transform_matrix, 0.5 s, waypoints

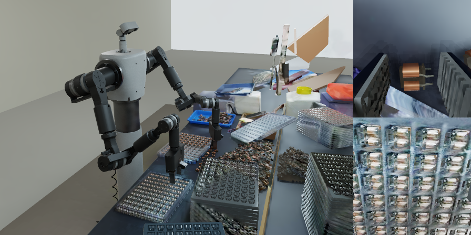R 490 -439 97, 4 -1 -100, 0 -100 1, 80. L 544 112 22, -1 0 -100, 49 -87 0, 33. Camera 945 -1677 874, -32 88 -34, 94 34 0
right matrix: 0.999 -0.004 0.039 0.490 -0.004 -1.000 -0.008 -0.439 0.039 0.008 -0.999 0.097; gripper: 0.080
left matrix: 0.874 0.485 -0.005 0.544 0.485 -0.874 -0.005 0.112 -0.007 0.001 -1.000 0.022; gripper: 0.033

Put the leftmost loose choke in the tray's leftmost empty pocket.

left matrix: 0.875 0.485 -0.006 0.544 0.485 -0.875 -0.005 0.112 -0.008 0.001 -1.000 0.017; gripper: 0.015
